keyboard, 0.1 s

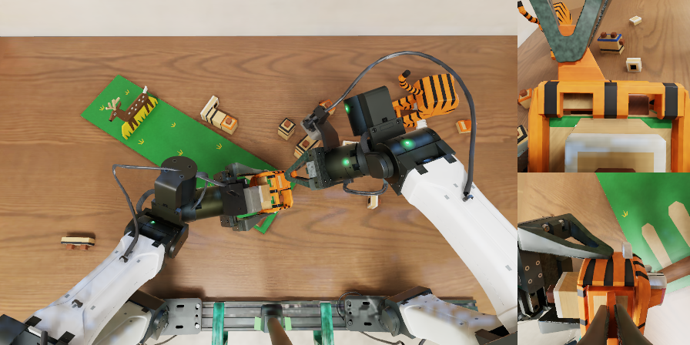R 63 573 192, -75 66 3, 63 70 33, 5. L 13 616 170, 91 32 25, 17 25 -95, 78. Camera 784, 0 95 33, 100 0 0

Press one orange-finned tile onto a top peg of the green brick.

R> f5 w3 l1 x5 L> d4 r6 s7 i1 e2 l1 x40
